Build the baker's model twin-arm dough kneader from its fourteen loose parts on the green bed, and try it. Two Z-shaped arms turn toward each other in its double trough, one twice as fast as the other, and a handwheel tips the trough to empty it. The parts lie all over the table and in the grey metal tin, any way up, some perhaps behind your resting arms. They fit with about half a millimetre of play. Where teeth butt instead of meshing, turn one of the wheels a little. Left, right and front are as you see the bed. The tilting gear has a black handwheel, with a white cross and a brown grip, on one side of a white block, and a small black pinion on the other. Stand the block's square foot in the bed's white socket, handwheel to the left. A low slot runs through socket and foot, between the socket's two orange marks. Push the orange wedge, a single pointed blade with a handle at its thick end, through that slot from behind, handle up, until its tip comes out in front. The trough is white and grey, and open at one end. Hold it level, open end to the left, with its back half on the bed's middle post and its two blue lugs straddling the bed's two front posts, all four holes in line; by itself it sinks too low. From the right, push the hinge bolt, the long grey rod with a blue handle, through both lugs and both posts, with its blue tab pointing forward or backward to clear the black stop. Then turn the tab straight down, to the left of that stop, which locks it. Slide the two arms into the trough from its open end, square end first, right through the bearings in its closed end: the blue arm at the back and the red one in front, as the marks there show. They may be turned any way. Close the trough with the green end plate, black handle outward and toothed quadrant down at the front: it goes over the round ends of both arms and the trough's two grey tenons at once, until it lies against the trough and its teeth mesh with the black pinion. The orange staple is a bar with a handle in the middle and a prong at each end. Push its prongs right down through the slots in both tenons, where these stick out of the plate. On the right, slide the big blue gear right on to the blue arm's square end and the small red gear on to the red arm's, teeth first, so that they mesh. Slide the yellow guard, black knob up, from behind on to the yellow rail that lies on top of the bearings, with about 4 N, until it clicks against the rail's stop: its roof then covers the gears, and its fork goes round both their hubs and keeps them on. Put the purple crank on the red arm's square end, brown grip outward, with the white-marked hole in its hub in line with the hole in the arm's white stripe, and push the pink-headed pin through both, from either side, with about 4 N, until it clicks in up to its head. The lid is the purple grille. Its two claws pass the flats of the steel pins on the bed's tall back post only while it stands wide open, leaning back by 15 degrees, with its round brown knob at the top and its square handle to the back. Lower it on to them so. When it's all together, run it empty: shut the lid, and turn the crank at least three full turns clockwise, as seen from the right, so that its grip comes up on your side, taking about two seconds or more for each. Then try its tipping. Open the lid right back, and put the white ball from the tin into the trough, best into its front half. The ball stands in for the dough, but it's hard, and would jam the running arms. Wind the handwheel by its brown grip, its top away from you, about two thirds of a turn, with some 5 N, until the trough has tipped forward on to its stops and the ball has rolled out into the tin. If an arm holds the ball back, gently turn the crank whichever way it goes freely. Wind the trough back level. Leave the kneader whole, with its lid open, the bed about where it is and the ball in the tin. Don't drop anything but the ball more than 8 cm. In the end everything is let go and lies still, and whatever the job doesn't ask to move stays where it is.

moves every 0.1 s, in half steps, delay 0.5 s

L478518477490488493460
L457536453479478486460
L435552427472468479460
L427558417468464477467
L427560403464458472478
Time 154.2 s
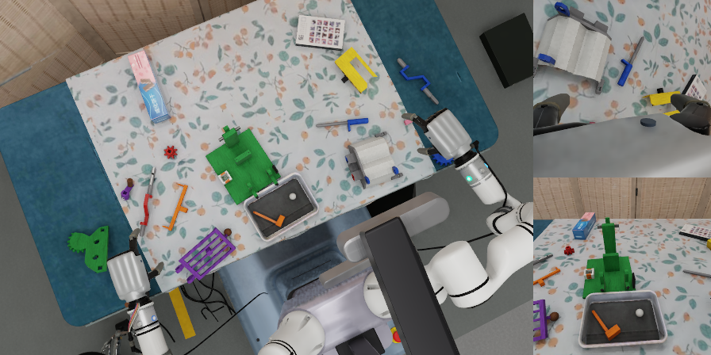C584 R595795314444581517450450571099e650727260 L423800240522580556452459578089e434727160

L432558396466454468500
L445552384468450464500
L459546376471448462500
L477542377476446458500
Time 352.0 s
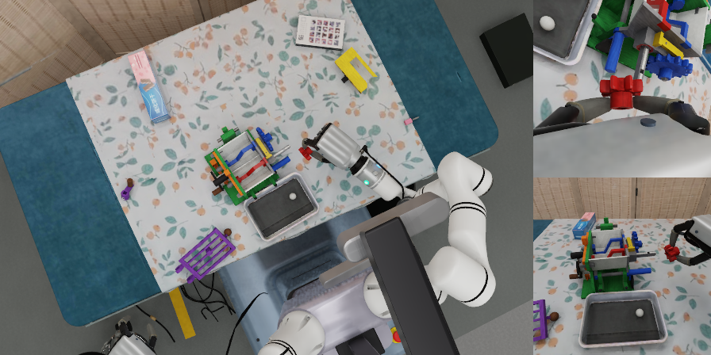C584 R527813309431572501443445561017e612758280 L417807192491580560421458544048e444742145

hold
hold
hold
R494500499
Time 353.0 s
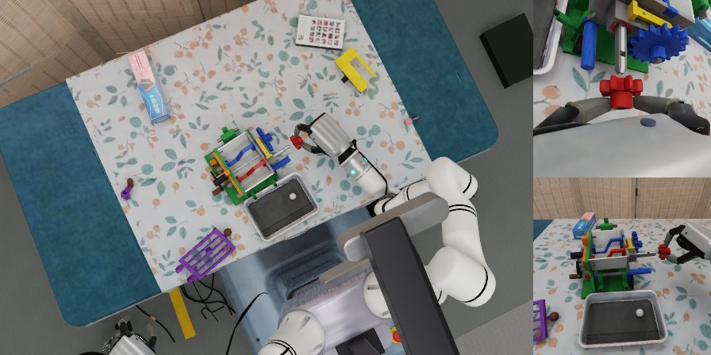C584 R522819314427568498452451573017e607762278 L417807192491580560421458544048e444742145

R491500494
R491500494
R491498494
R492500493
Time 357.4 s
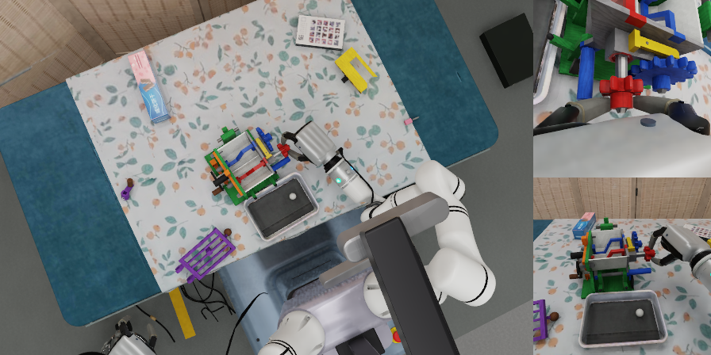C584 R513820309427569497452452573017e602765276 L417807192491580560421458544049e444742145

R498498497
R495500496500498500490
R495500496
R495500496498496501490
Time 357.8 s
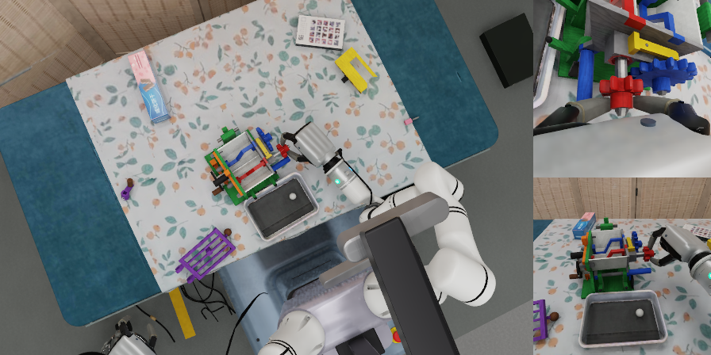C584 R513820309428569499453452574017e601766276 L417807192491580560421458544049e444742145

R495500496
hold
hold
hold
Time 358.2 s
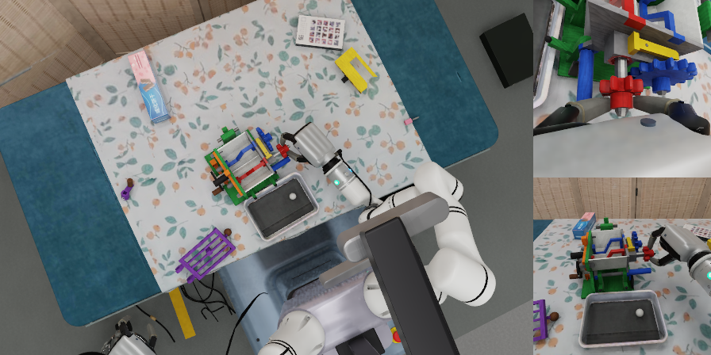C584 R513820309428569499453452574017e601766276 L417807192491580560421458544049e444742145

R499500498507498502490
R499500498511498504490
R499500498508498504490
hold
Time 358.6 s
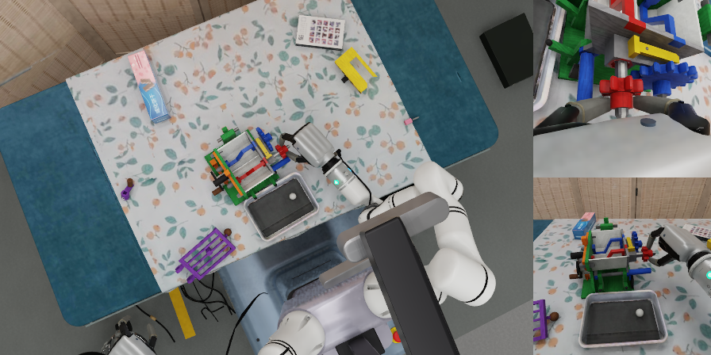C584 R512820308427569498452452574017e601766276 L417807192491580560421458544049e444742145

hold
hold
R496500495
R494500495
R491500492
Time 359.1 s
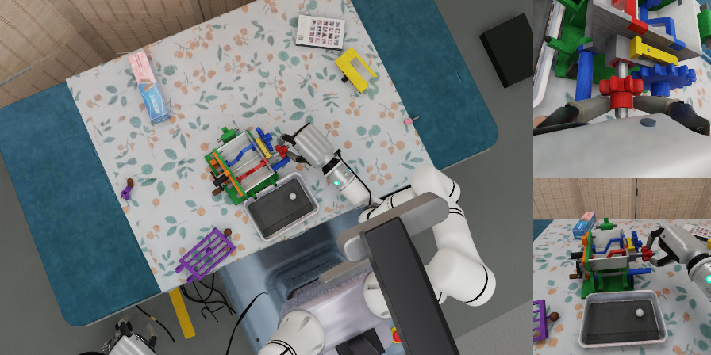C584 R512820308426568500452447570017e600768275 L417807192491580560421458544049e444742145

R488500491
R487500490
R487500490
R487500490
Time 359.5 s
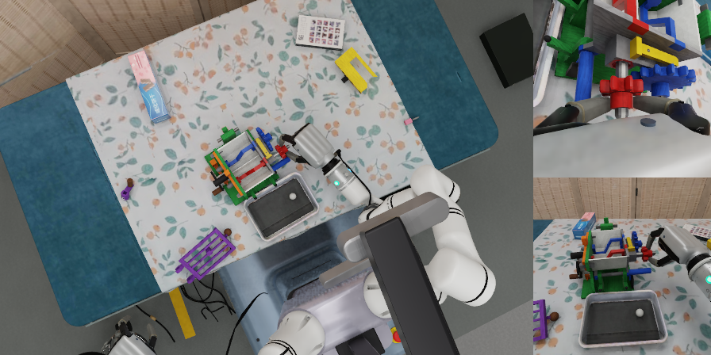C584 R512820308426567501452447570017e600768275 L417807192491580560421458544049e444742145

R487500490
R487500490
R487500490
R500500500
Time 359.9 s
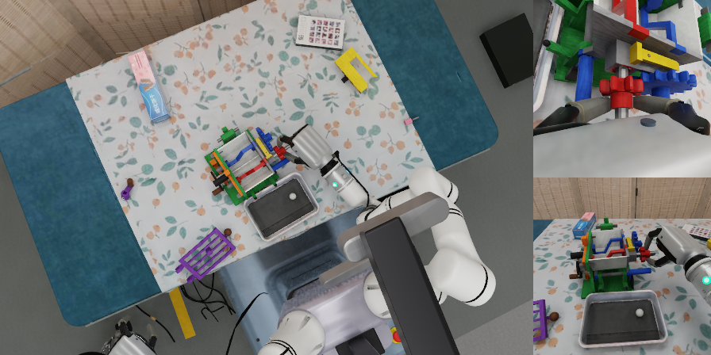C584 R510820307426568501452447570017e599769274 L417807192491580560421458544049e444742145

R500500500
hold
hold
hold
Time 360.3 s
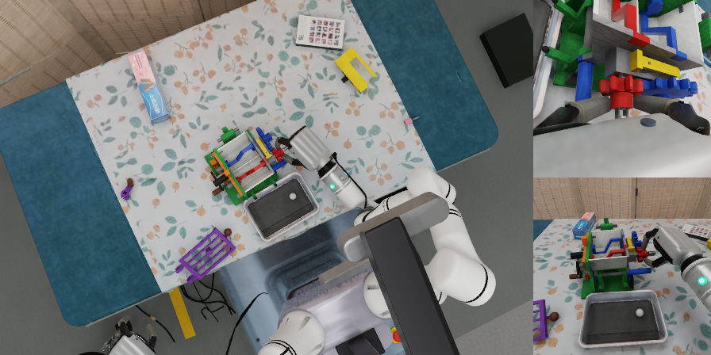C584 R509820306426567501452447570017e598769274 L417807192491580560421458544049e444742145

R500500500502502499524
R500500500502502499524
R500500500498500501518
R500500500498500501506
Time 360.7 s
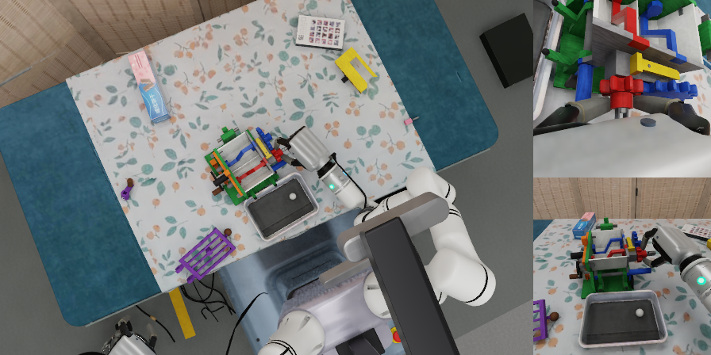C584 R508819306426567500452447570017e598769274 L417807192491580560421458544049e444742145

hold
hold
hold
hold
hold
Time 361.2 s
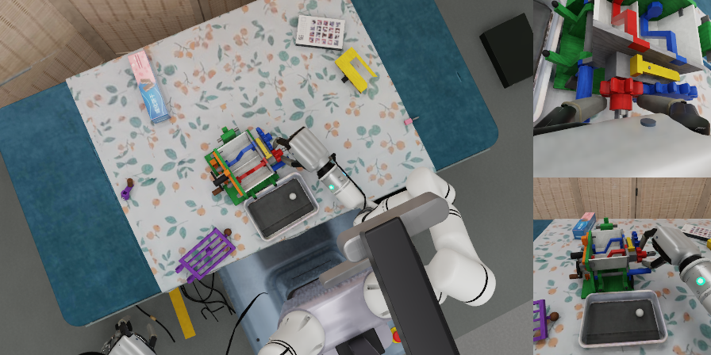C584 R508819306426567500452447570030e598769274 L417807192491580560421458544049e444742145

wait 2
R513488500
R526476501
R535470503
R536472501
R539492525504502485496
R544514552507506470500
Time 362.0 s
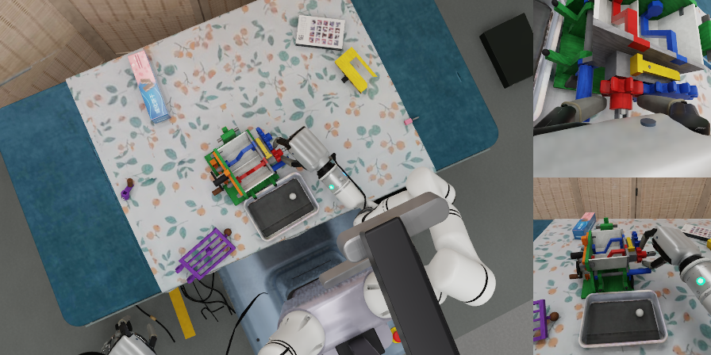C584 R509819305426567500452447571030e599768274 L417807192491580560421458544049e444742145

R559528581508510454500
R565532593509512446500
R578534609510514440500
R580538613512514436500
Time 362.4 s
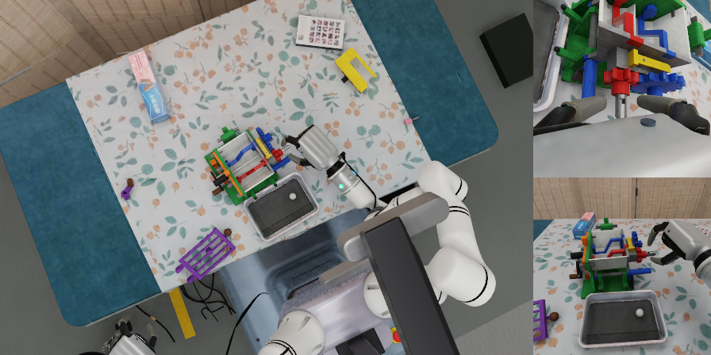C584 R516814307429570502451448570030e604763278 L417807192491580560421458544049e444742145

R582538619512516433500
R580540620511516434500
R574536612510516440500
R570536603511514442500
